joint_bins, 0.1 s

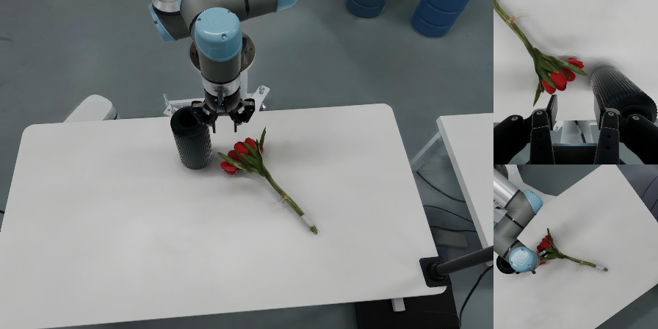R joints 135 -88 -105 -77 89 18, 430 232 253, 0 0 -100, 45 -89 0, 46. Camera 825 457 976, -40 -17 -90, -41 91 1

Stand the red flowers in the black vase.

135 117 126 141 128 107 134
